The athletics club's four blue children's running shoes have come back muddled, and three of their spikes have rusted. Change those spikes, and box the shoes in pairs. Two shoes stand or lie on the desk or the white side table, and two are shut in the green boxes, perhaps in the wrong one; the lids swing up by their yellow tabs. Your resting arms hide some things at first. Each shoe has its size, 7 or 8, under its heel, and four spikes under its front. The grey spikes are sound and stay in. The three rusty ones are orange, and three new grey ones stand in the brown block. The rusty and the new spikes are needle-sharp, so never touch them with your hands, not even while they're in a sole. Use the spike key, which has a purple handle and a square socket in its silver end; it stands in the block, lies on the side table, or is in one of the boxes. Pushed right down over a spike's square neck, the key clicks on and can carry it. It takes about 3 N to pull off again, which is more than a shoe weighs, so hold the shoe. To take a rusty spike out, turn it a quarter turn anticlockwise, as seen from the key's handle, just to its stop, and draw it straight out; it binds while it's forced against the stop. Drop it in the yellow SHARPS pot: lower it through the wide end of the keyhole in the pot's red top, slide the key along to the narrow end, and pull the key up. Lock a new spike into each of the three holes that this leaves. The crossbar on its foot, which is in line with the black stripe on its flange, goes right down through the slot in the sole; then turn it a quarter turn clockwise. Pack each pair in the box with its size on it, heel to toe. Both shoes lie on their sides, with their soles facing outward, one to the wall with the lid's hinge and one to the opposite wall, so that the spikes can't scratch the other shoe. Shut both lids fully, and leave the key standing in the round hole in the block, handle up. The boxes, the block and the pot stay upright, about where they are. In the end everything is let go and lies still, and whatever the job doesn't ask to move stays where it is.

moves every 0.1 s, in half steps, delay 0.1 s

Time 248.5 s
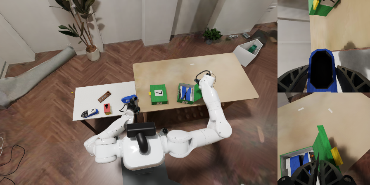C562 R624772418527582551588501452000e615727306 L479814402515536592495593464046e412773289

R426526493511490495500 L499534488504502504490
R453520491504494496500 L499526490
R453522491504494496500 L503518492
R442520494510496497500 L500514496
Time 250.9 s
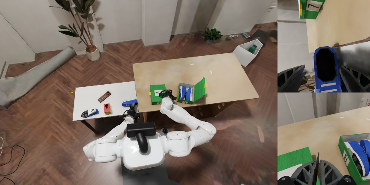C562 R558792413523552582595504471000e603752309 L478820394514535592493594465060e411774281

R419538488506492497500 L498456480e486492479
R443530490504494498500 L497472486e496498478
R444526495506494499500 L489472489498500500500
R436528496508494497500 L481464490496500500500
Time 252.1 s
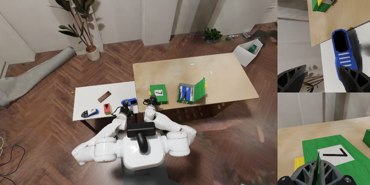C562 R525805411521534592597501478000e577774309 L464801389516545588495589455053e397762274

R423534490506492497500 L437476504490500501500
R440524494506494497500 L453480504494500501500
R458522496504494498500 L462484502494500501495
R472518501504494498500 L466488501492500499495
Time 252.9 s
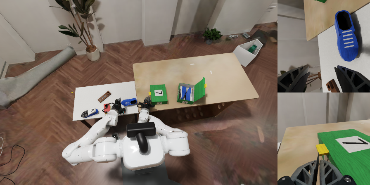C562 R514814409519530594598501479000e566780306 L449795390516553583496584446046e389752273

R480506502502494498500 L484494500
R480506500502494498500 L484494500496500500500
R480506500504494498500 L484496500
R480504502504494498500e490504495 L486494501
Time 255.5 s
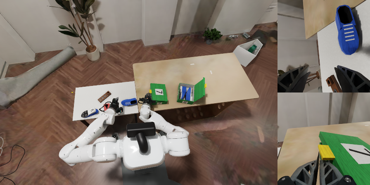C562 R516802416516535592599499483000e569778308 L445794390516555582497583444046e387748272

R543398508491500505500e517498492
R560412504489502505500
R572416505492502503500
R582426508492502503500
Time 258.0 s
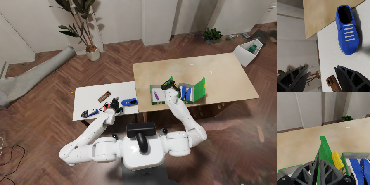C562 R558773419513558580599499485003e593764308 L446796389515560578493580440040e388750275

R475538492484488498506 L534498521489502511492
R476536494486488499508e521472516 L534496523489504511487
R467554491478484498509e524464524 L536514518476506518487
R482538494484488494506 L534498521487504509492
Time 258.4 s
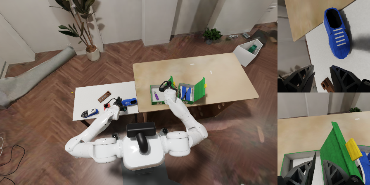C562 R551783417505569572600497496016e594761311 L453799391510573567482568429021e392755287

R478536494484486496510 L536494526489504509488
R469550489478482498509e508476523 L538512520478506516488
R476538494486488499505e514470521 L534502521487504509494
R482536496486488497510 L534500521487506509492
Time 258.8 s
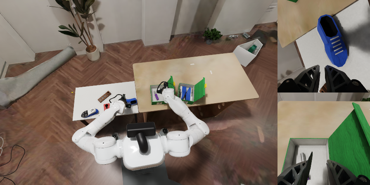C562 R546791415500577564600495506025e596757315 L459800395506580560476559423007e399757301

R469552491480482498510 L539514516476508516493
R473538491484486500506e504480520 L534502519485506511500
R477534492486488501506e508472521 L532498521487504509500e526474563
R482534496486486499506 L529508515483506510500e528466565
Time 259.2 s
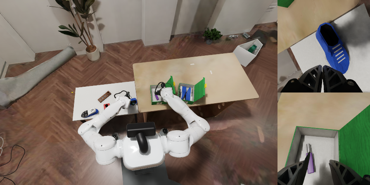C562 R542798414495583555599496515035e596754318 L464803396502587549469547417000e405756311

R477540492486486501500 L530504519485506511500
R484522496492492501500e502480516 L517500514491504505500
R486518497494492499500e508472519 L517500510492504503500
R492518499494492497500 L515504508489502505500e512464537
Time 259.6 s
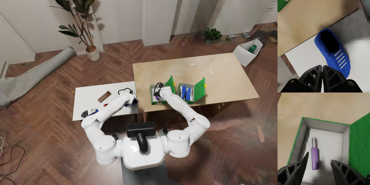C562 R538805413490587547597498524040e596751322 L469804398498592539463536414000e410751322

R490520497494492499500 L519504510491504505500e510456541
R488516497494494501500 L509498515495502506500
R490514497494494501500e504474517 L509498511496502504500
R488512497494494501500e506468519 L512500505494502503500
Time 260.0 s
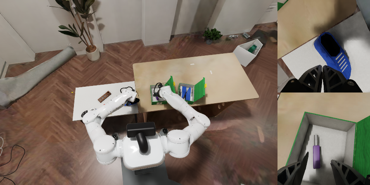C562 R535808412487589543596501529040e596749324 L472805399496594534461530413000e412746327

R498510500496496498500 L512502505494502503500e508464525
R494512499496496500500 L512502505494502503500e505458527
R492510497 L501496512
R496504500e503480510 L501496508
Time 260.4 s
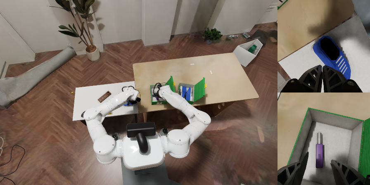C562 R535810411486591540595501531040e597745326 L473806400494595530459525412000e414742331

Re505480511 Le498490504
hold
L498496504
L500498504
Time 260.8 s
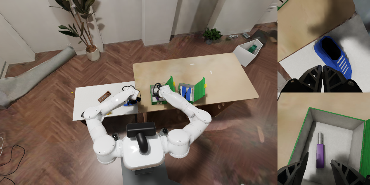C562 R534810412486591540595500531040e597743327 L474806400494595530459525412000e415740332

hold
hold
hold
hold
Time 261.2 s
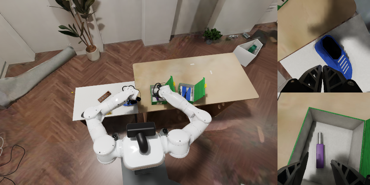C562 R535811411486591540595500531040e596744327 L473806400494595530459525412000e415741332

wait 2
R495526512 L500522500
R490554521 L500542504
R488570521498498500494 L501546494
R490570521498498498494e472508523 L503536490e498498500
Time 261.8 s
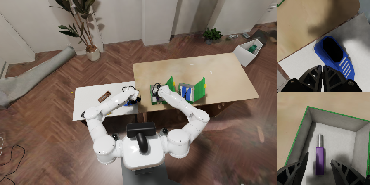C562 R533818415486590540595501532038e594745329 L473811401494595530459526412000e415741332

R494558520500500498495e476500522 L508524483e494490501
R496542518 L504512480
R497522510500500500466 L508508477
R498508504500500500467 L508510477
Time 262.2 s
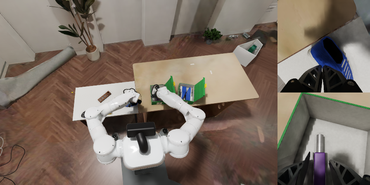C562 R532828418486591540595500532021e590746332 L475814397494595530459525412000e415741331

R500500502500500500480 L508516475
R500500502500500500481e501486508 L508518477e494494499
R500500502500500500481e501482510 L506482482e489474505
R502500500500498498481 L501442494
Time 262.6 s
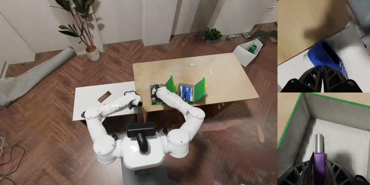C562 R531828418486591540595501532020e590745333 L477816393494596529459524412000e413740331

R502476500 L480420500504502498514
R502452500 L460422496502502498514
R498438504 L438440492500500500537e446446479
R496444504 L440456494502500500527e450450477
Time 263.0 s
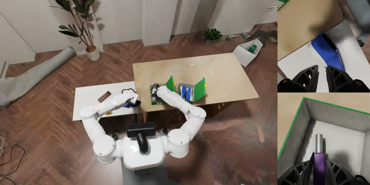C562 R532821418487591539595500532020e591743333 L471802391496596529459525412024e407733330

R496456502 L442470496502500502515
R496466502e509466509 L456476494
R498468502e509462511 L476488494
R502468502 L492494497
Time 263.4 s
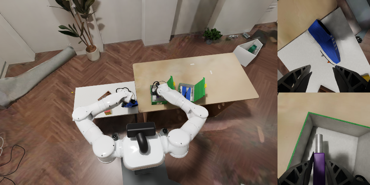C562 R532814418486591539595501533020e593739334 L462798391495595530459525412039e401727326

R500472502 Le498476504
R498480498 Le498472504
R498482500 L496496502
R498482500e505472507
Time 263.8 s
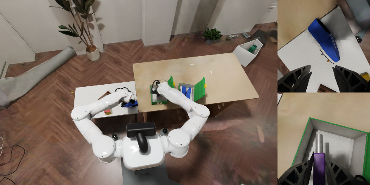C562 R532809418486591540594500533020e594736334 L462797391495595530459526413039e400724326

R498482500e505470509
R500482500
R500488498 Le500478504
R498496498 Le500478504
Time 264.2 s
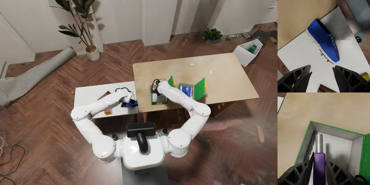C562 R532806419486591540594500533020e594733335 L462798390495595530459525412039e400724326

L498498504
hold
hold
hold
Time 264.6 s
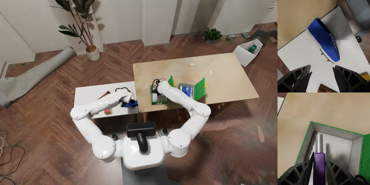C562 R532806418486591540594500533020e594733335 L462797390495595530459525413039e400722327

hold
hold
hold
hold
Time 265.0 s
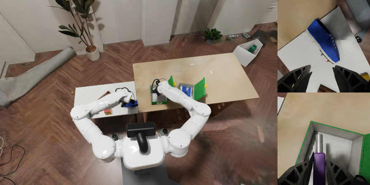C562 R532806418486591540594500533020e594732335 L462798390495595530459525413039e400722327

hold
R480494496493512509490 L520494504516504498500
R460488494486524519490 L540490506531508493500
R448482499486526521490 L551492495533512491500
R450482499486526521490 L547496494533512493500
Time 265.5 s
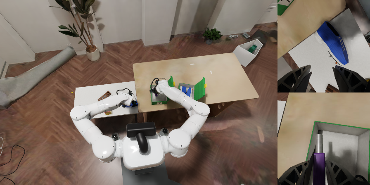C562 R526805417482592534597512519020e592733337 L468795393500588547457543421039e399724326

R450480499484526521490 L549494497533512493500
R452480499482528520490 L551496495533512493500
R450480501482528518490 L551496495535512495500
R452482499482526518490 L551498491533512495500e509550493
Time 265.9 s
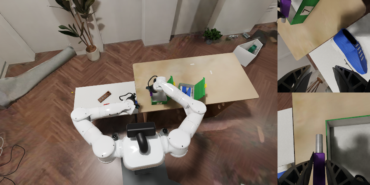C562 R516801416475593526596527497020e587734341 L478792395507572569454564439039e399729324

R450482499482526518490 L553498491533512495500e511558489
R452482499480528516490 L555500493533510493500
R468488501489516509490 L535506489517506496500
R474490501489514507490 L529506491514506497500
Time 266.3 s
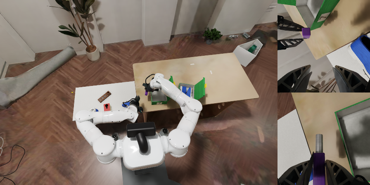C562 R507798415468593520591536478020e581734344 L487791394515556582452576457039e402738323

R472492499487516509490 L530494501520506496500e512548483
R466488499487516511490 L533504495518506498500e512556479
R482492500493510505490 L517510494508502499500
R494496503 L515508495506502499500
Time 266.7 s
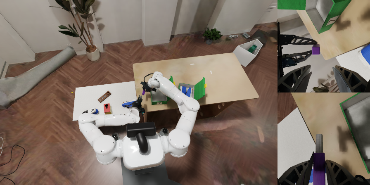C562 R502797414465592516586538466020e578735346 L492789395518544588452582469039e404745321

L514498501510502497500
L516500498510502497500e508542477
L514502497510502499500e507546471
L515508495508502499500
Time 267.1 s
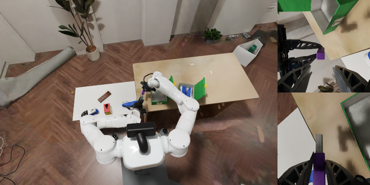C562 R502797414465592516586538466020e578735346 L495787395520536591453585477039e406750319

L514506497508502499500
Re498510498 L512502499506502499500e508532477
Re498510498 L506504497e504528476
R498502496 L498508496
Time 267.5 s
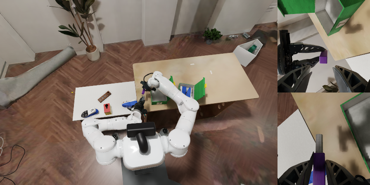C562 R502796415466592517586538466020e577735346 L498787395522531593453586482039e407754316

R500502498 L498504498
R500502498
hold
hold
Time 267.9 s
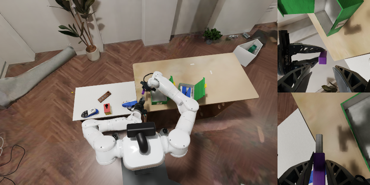C562 R502797415465592516586538465020e577736346 L497788395522532592453587481039e407756315

hold
hold
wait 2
L503504528496498502500
L507508553492498503500
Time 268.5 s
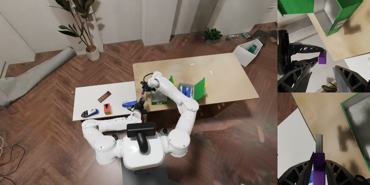C562 R502797415465592516586538466020e577736346 L498789396521534592453586479039e408757315

L505500549e522518502
L504502541e521528490
L505518533496498500500
L507516533
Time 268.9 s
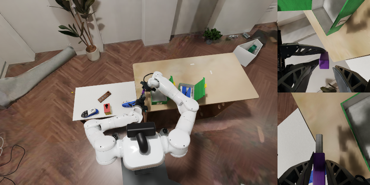C562 R502797415465592516586538466020e577736346 L498790405520536591452585477039e411759315

L506504521
L504502518e515520489
L504504520e517524488
L502512516
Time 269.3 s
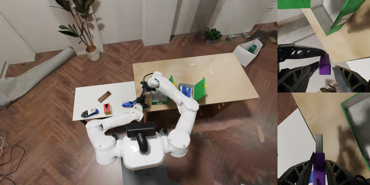C562 R502797415465592516586538466020e577736346 L499791409520536591452584477039e414761315

L505508515
L505506515
L505506515
L505506515
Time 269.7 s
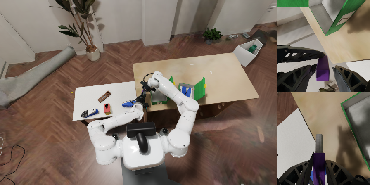C562 R502797415465592516586538466020e577736346 L500793412520537591452584477039e416763315

L505502511e511512493
L501500506500500500461e509512493
L500502500500500500461
L500502500500500500475
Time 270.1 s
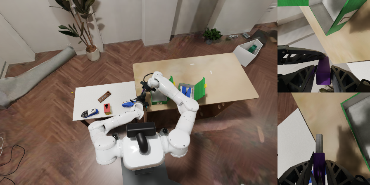C562 R502797415465592516586538466020e577736346 L500793413520537591452584477023e417764314

L502498500500500500481
L502498500500500500481
L502498500500500500481
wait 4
R500500500500500502520
R500500500500500502520
R502498500498500500517
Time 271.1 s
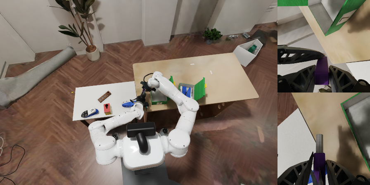C562 R502797415465592516586538466036e578736345 L500793413520537591452584476020e418764314

R502496500
R510470497500500500506
R517446494502500500506
R522432496502500502509
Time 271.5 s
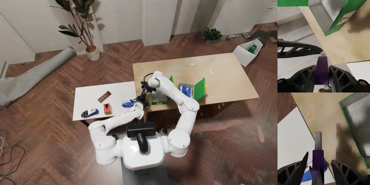C562 R504792413466593515586538465043e579734345 L500793413520537591452584476020e417764314

R523432494502500502507
R516458500513474495500 L471494491492500503490e479494490
R506482503523446490500 L443490482481498506490e457480488
R500498502525436488500 L426486481475496508490
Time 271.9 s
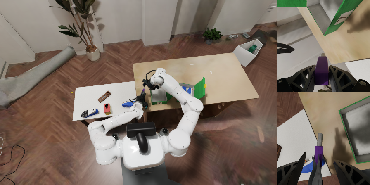C562 R506784412465592516592537486050e582731344 L495793411519544588450581470020e414763314

R502500502515464493500 L455486492487498505490
R502498500515462493500 L454482494487500505490
R502498500521442490500 L441490482479500508490
R502498500523436488500 L425478485477498510490
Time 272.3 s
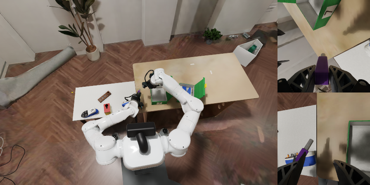C562 R507784412465593516592530526050e583727345 L485791408516556581446574459020e406757312

R500500502523436490500 L427478483477498508490
R518500504528430485500e507356507 L425476483477498508490
R526500503532422481500e502392502 L425478483477498508490
R528502499532414479500e498416498 L425478485479498508490e471472487
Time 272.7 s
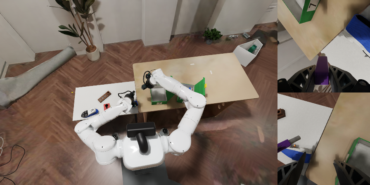C562 R504784413463591517577520560050e584714346 L471789403512571569442562447020e399750310

R525502492532408477500e492426497 L425478483479498508490e473472487
R521504488532406477500e488432499 L428480481477498508490
R502520476520422482507e477452506 L427480483477498508490
R485534466503448488507 L425480485477498508490
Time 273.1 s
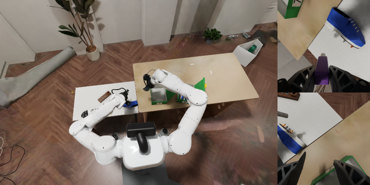C562 R505785412463592515537500593052e582705347 L457786398508582556439549437020e393744308

R469538471497470494505 L423482485477498508490
R464536478498474500508 L423480485477498508490e478450498
R460540476496474502507 L423480485475498508490e478446500
R464540476496476500500 L421480484477498510490
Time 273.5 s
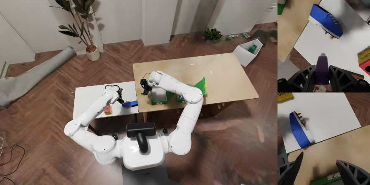C562 R497792406462592505517502599062e575704350 L444783393504592540437533430020e390736308

R460538476498474500508 L423480485477496508490
R460538476498474502508 L426482481475498508490
R462540476498474504505 L425480483477498508490e484430500
R460542474498472504507 L450486493487498505490
